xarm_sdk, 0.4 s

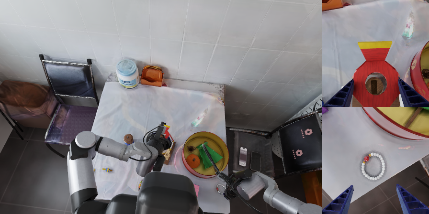R 224 -378 79, 10 14 -99, 84 -55 0, 67. L 441 10 216, 74 -20 -65, -26 -97 0, 66. Camera 28 0 1264, 49 3 -87, 11 -99 2
right.set_servo_cartesian([224.4, -377.8, 79.3, 179.8, -9.8, 56.8])
right.set_gripper_position(552)
left.set_servo_cartesian([440.8, 10.1, 216.2, -179.7, -49.8, -15.4])
left.set_gripper_position(540)

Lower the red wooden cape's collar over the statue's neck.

right.set_servo_cartesian([224.4, -377.6, 79.3, 179.8, -9.9, 56.7])
right.set_gripper_position(559)
left.set_servo_cartesian([437.0, 14.6, 208.0, -179.7, -49.6, -15.2])
left.set_gripper_position(207)
